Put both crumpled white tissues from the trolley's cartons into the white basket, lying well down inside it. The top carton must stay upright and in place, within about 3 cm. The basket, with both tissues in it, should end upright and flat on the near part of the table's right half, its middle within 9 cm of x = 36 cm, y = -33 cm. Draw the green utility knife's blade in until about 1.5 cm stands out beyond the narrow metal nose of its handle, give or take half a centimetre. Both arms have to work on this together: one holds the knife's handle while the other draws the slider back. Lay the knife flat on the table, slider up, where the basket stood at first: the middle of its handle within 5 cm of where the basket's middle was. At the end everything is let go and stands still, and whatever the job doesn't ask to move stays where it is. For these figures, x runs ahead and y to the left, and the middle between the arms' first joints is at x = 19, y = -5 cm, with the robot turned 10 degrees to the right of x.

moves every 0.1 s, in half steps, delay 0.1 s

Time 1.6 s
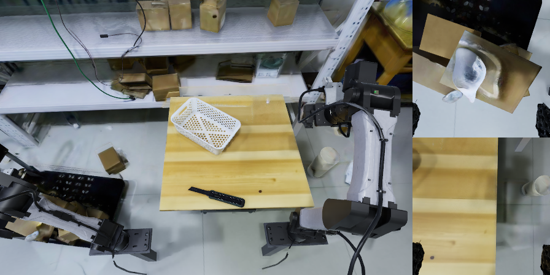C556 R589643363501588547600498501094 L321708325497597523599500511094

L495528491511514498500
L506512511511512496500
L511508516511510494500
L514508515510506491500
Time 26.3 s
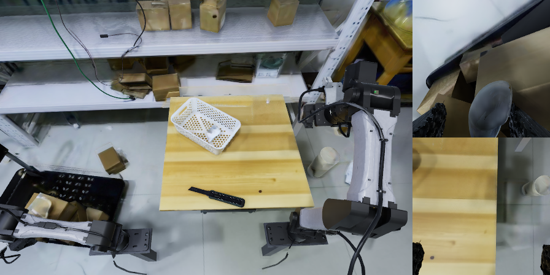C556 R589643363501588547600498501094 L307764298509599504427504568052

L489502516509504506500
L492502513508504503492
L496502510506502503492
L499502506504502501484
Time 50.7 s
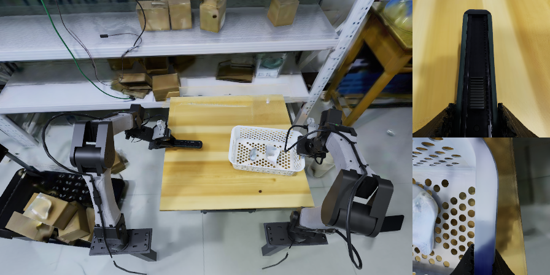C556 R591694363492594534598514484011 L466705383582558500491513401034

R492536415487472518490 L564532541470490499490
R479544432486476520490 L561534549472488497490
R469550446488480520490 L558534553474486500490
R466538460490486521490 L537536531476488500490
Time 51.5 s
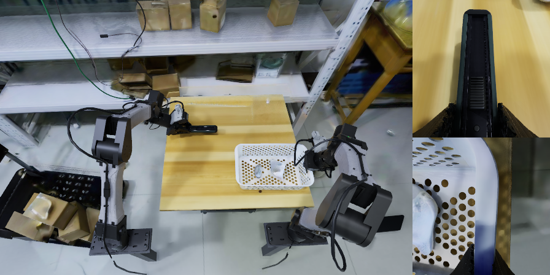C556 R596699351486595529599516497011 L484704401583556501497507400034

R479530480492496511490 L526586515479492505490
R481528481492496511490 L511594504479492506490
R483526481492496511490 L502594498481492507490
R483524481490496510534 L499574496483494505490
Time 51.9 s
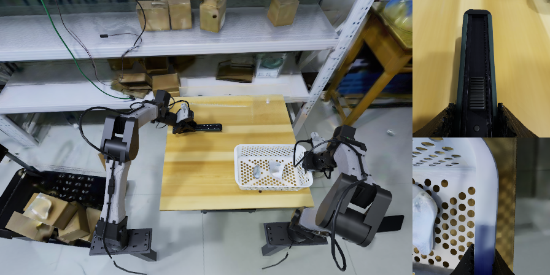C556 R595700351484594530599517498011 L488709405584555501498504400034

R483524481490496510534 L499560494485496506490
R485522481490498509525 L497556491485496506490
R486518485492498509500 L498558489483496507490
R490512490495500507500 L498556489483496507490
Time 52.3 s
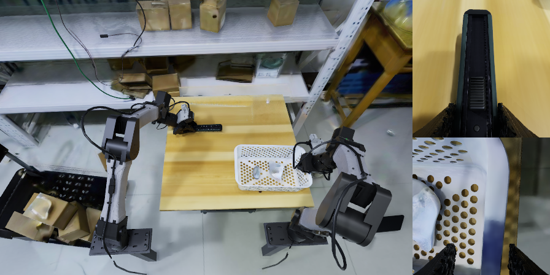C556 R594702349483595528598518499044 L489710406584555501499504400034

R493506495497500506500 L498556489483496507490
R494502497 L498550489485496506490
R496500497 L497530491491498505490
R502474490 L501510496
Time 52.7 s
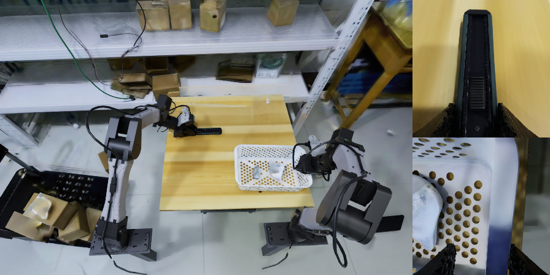C556 R594703349481594527598520499044 L488716405583556499500499400034

R509448483 L499510496
R506422501502494502482 L499510496
R498402524508486501482 L499510496
R486406532510482502490 L499510496
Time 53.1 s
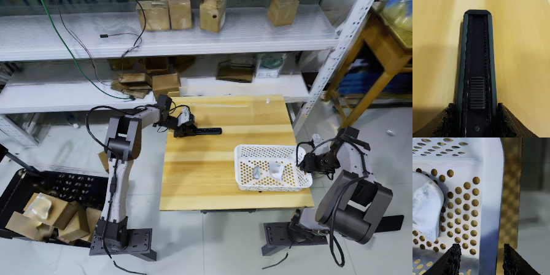C556 R595698349480594527598521499031 L488716405583556499500498400034

R473428542509478506500 L499510496
R459448550507474509500 L499510496
R452456565506472511500 L499510496
R463464550507478507500 L499508496
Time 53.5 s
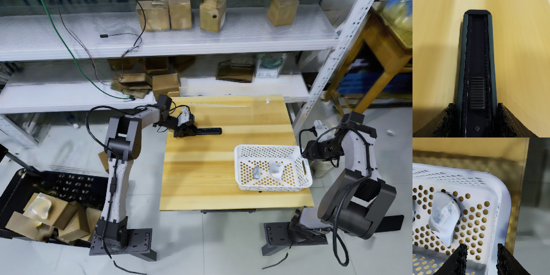C556 R593688357476592530597522510026 L488716405583556499500498400034

R462460554509480508500 L498508498
R459460560511478506500 L498508498
R453456575513472508500 L500508498
R462464558511478506500 L500508498
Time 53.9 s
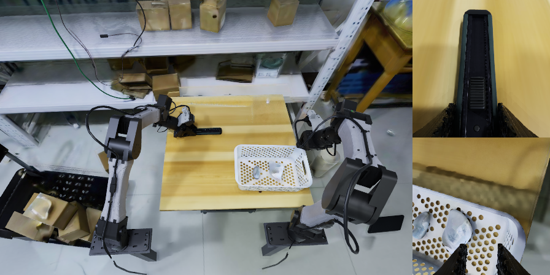C556 R588684366469590531594525521026 L488716405583556499500498400034

R452470553511478506500 L498508498
R442474553511478506500 L498508498
R430474567515474507500 L498508498
R446476556513480506500 L498508498
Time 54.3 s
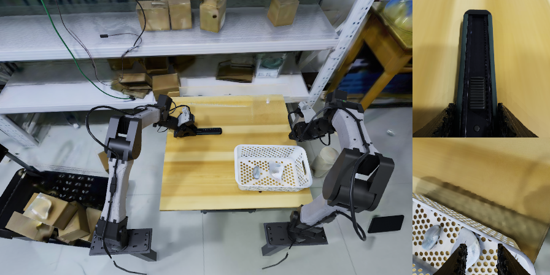C556 R581682374463588530590527533026 L488716405583556499500498400034

R444482553517478507500 L498506498
R437484558523472508500 L498506498
R437484558523472506500 L498506498
R427488561527468509500 L500506498
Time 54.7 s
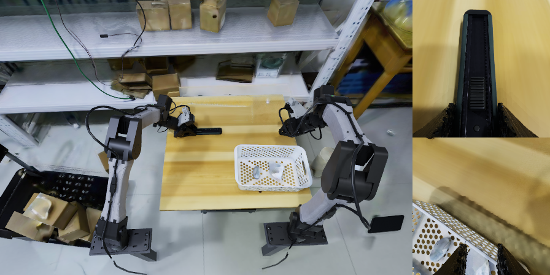C556 R573682379456585528585530544026 L488716405583556499500498400034

R423488560529466509500 L498506498
R432486555529468509500 L500504498
R426490554529468509500 L498504498
R422492554531466509500 L500506498
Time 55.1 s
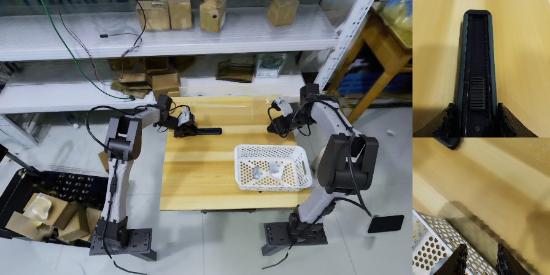C556 R563685384448581526576530558026 L489716405583556499500498400034

R422494552529468509500 L500504498
R415498548529466511500 L498504498
R412500550531466511500 L498504498
R410500550531466511500 L498504498
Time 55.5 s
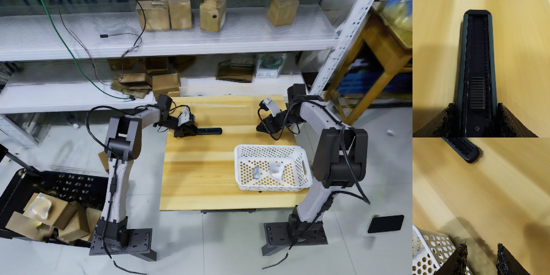C556 R554688388442578524566529569026 L489716405583556499500498400034

R404502549531466511500 L498504498
R404500549531466511500 L498504500
R402500548530468513500 L498504498
R401500548532466514500 L498504498
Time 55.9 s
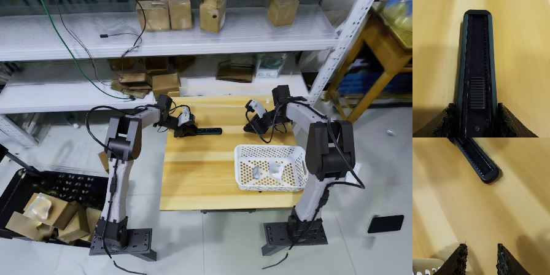C556 R540693392434573519551525582026 L489716405583556499500498400034

R401502546532466514500 L498504498
R401502544530466513500 L498504498
R399502544530466515500 L498504498
R398504541530466515500 L498504498
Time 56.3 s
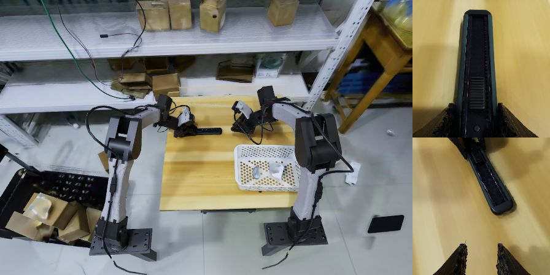C556 R527698396428568514536520591026 L489716405583556499500498400034

R398506539528466515500 L498504498
R401504536528466515500 L498504498
R409502533526470515500 L498504498
R420498527524472514500 L498504498
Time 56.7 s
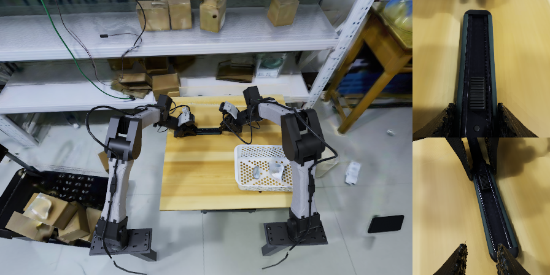C556 R514702400423563508521513597026 L489716405583556499500498400034

R431496523520476512500 L498504498
R442494520517480509500 L498504498
R449492516515484509500 L498504498
R454494510513486508500 L498504498
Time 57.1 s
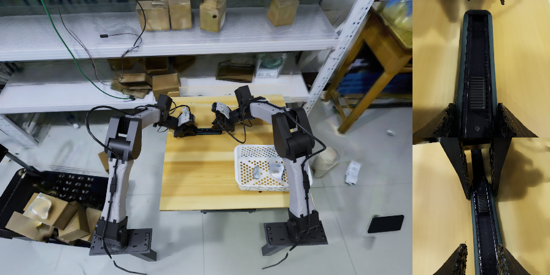C556 R507704403420560505512507599026 L489716405583556499500498400034

R458496507511488508500 L498504498
R458496509509488508500 L498504498
R458494511511488508500 L498504498
R458492511511488508500 L498504498
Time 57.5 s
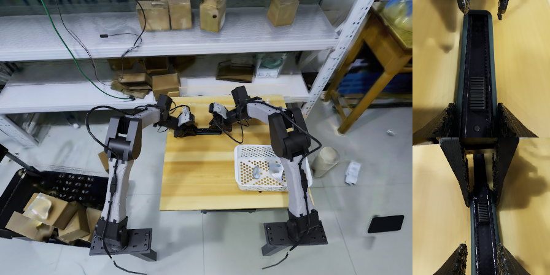C556 R503706404419559503507505600026 L489716405583556499500498400034

R460494507509488506500 L498504498
R466492506507490505500 L498504498
R473492504505492505500 L498504498
R478492498503494505500 L498504498
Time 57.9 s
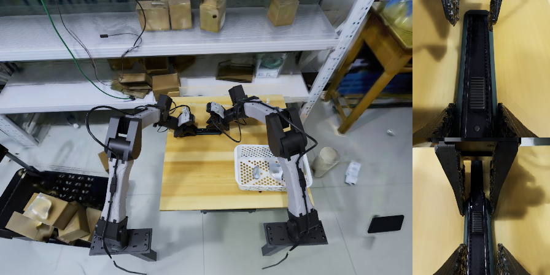C556 R501706405419558502504502600026 L489716405583556499500498400034

R480494499501494504500 L498504498
R480494499502496502500 L498504498
R480494499 L498504498
R482496497 L498504498
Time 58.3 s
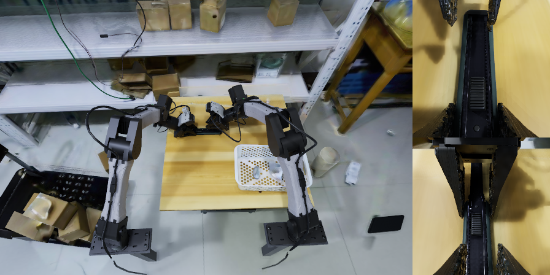C556 R500705406418557502503501600026 L489716405583556499500498400034

R486498498 L498504498
R494500499 L498504498
L498504498
L498504498
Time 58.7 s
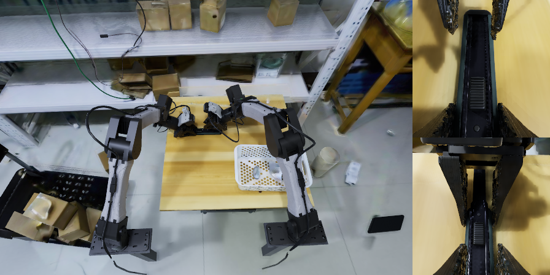C556 R498705405418557501501500600026 L489716405583556499500498400034

L498504498
L498504498
R488510498 L498504498
R474522496 L498504498
R463532494 L498504498
R457538491 L498504498
R470530495 L498504498
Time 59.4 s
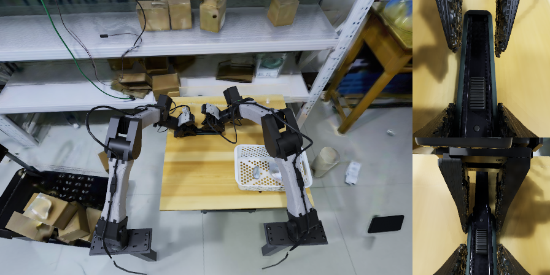C556 R494707404417556499500501600026 L489716405583556499500498400034

R489520502 L498504498
R503514507 L498504498
R507516507 L498504498
R507524505 L498504498
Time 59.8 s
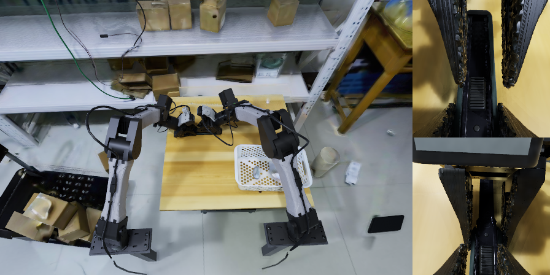C556 R490708403417555499499501600026 L489716405583556499500498400034

R508532503 L498504498
R508538503 L498504498
R508542503 L498504498
R508536503 L498504498
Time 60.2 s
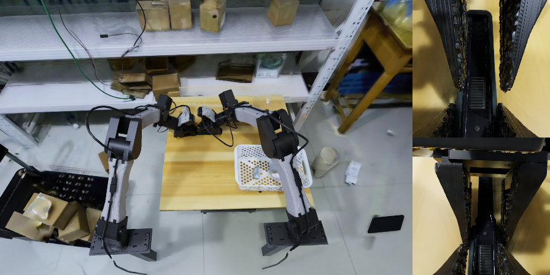C556 R490710403416555499500500600026 L489716405583556499500498400034

R510526504 L498504498
R510518504 L498504498
R508516503 L498504498
R508516501501504496492 L498504498
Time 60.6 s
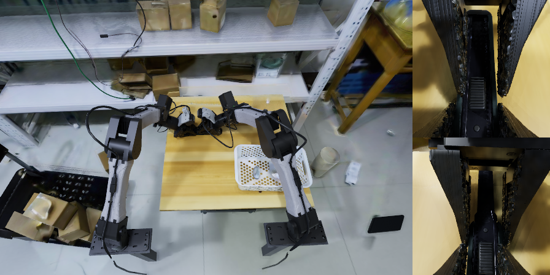C556 R490712403417555499500501600026 L489716405583556499500498400034

R510516502501504496492 L498504498
R508512501501502496486 L498504498
R506510499498502498488 L498504498
R505508493496500497490 L498504500
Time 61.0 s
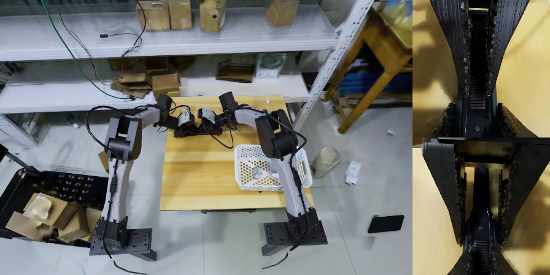C556 R491713404417555501501498600013 L489716405583556499500499400034

R505508493496500497491 L498504500
R505508493496500497495 L498504500
R503508492496500497495 L498504500
R519504495496500497495 L498504500
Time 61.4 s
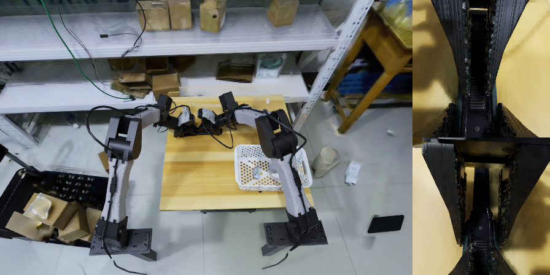C556 R491713404417555501501498600013 L489716405583556499500499400034

R533500496 L498504500
R545498496 L498504500
R558498496 L498504500
R549498496 L498504500
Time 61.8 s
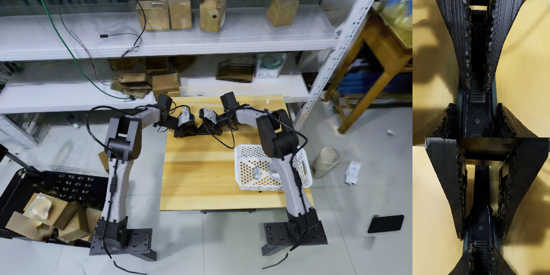C556 R493713404416554501500498600013 L489716405583556499500499400034

R549498496495502495490 L498504500
R547496496495502495490 L498504500
R549496496495502495490
R543496495495502495490 L498504500
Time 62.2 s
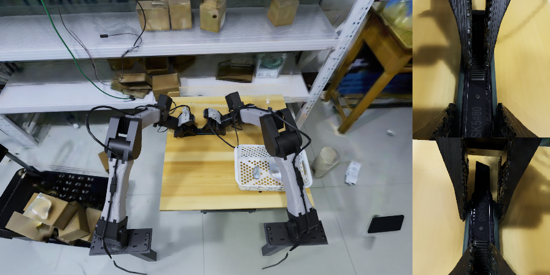C556 R497713404416554501500498600012 L489716405583556499500499400034

R539496497495502493490
R537496496495502493490 L498504500
R539496497495502493490 L498504498
R541494495495502493490
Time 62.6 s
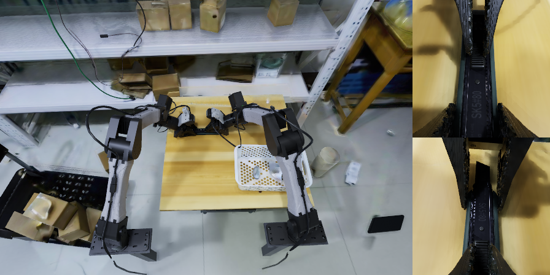C556 R500713404416554501499498600013 L489716405583556499500498400034

R541494495495502493490 L498504500
R535494496497504493490 L498504500
R529494495497504493490 L498504498
R523494496497504493490 L498504500
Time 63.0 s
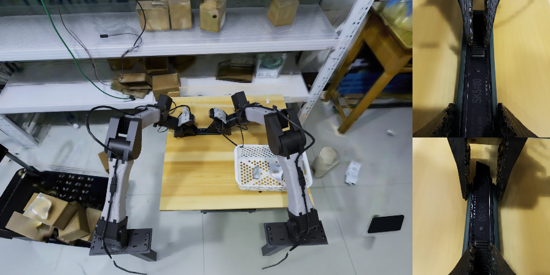C556 R503713404416554501499498600012 L489716405583556499500498400034

R519494495495502493490 L498504500
R517494497497502493490 L498504500
R517494497495502493490 L498504500
R515494496495502495490 L498504500
R513494496495502495490 L498504500
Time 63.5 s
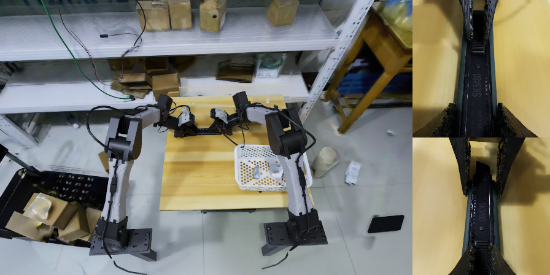C556 R504713404416554501499498600012 L489716405583556499500498400034

R507494495 L498504500
R503494496 L496504499
R498494498 L496504501
R498494500 L493504503
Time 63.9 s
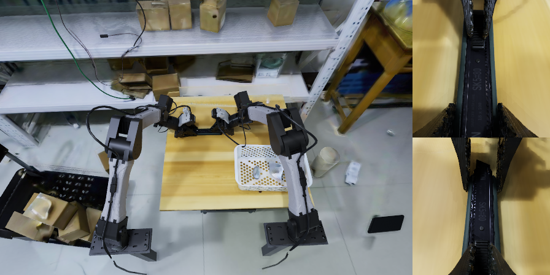C556 R506713404417556501500499600012 L489716404583555498499498400034

R496496499 L493504503
R496496501 L491504503
R496494501 L491504503
R496494501 L491504503
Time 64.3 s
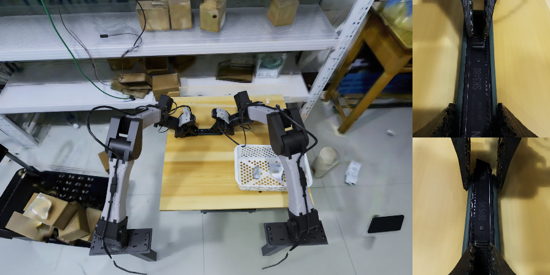C556 R506713404418557500500499600012 L490716404583555498499498400034

R496496501 L491504503
R496496501 L491504503
R496496501 L491504503
R492496501 L491504503
R486496502 L491504503
R487496502 L491504503
R491496505 L491504503
R491496505 L491504503
R491494505 L491504503
R491496505 L491504503
R491496505 L491504503
R491494505 L491504503
R491496505 L491504503
R493496505 L491504503
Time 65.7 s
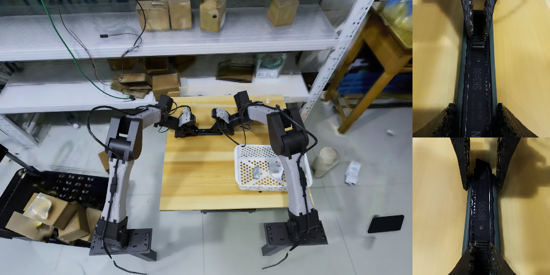C556 R506713404418557500501500600013 L490716404583555498499498400034

R493494505 L491504503
R493496505 L491504503
R495496505 L491504503
R495496505 L491504503
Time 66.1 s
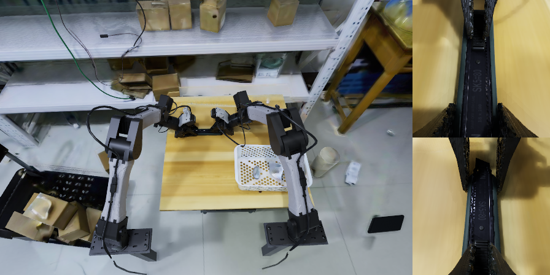C556 R505713404418557500501501600012 L490716404583555498499498400034

R497496506 L491504503
R497496506 L491504503
R497496504 L491504503
R497496504 L491504503
R498498502 L491504503
R498496502 L491504503
R498496502 L491504503
R498498502 L491504503
R498498502 L491504503
R498496502 L491504503
R498496502 L491504503
R498496502 L491504503
L491504503
R498498502504498503522 L491504503
R498498502504498503522 L491504503
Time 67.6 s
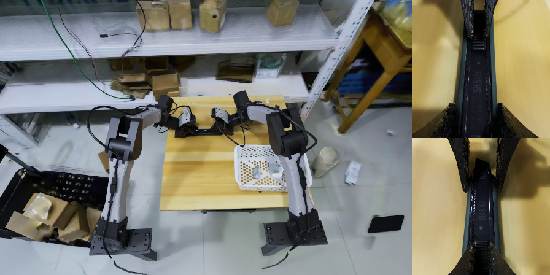C556 R505713404418557500502502600014 L490716404583555498499498400034

R500498502506498501518 L491504503
R504506503507498497500 L491504503
R506508501507498495500 L491504503
R506508499507498495500 L491504503
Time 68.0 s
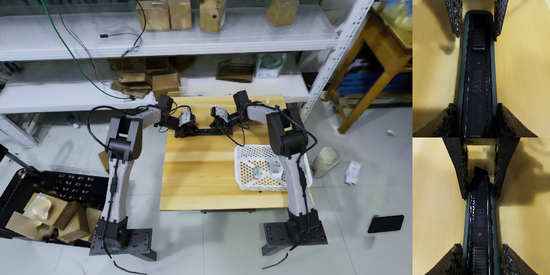C556 R504711404416555500502503600034 L490716404583555498499498400034

R506492503505498495500 L491504503
R505474507505498495500 L491504503
R505450509 L491504503
R507432505 L491504503
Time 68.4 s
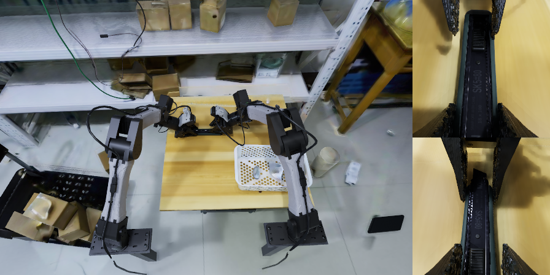C556 R504711405416554501501501600034 L490716404583555498499498400034

R509430497 L491504503
R512426492497502493500 L491504503
R512434492 L491504503
R511442494 L491504503
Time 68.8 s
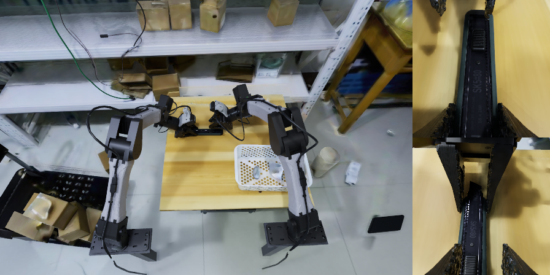C556 R504704406416555500501501600034 L490716404583555498499498400034

R511454496 L491504503
R511464496 L491504503
R508470499 L491504503
R506478501 L491504503
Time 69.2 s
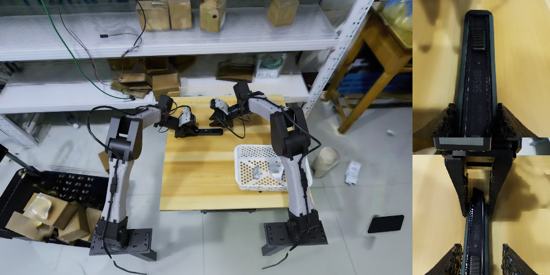C556 R504700405417556500501502600034 L490716404583555498499498400034

R504492501 L491504503
R502504500 L491504503
R500508500 L491504503
R500506500 L491504503
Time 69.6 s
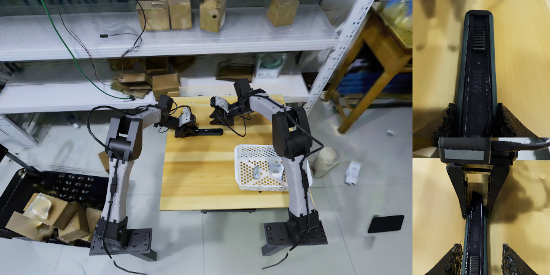C556 R504697405417556501501500600034 L490716404583555498499498400034

R500506500 L491504503
R500506500 L491504503
R498506500 L491504503
R500506500 L491504503
R500506500 L491504503
R500506498 L491504503
R500506498 L491504503
R500506498 L491504503500498502521
R500506498 L491504503500498502521
R500506498 L491504503500498502519
R500506498 L491502505
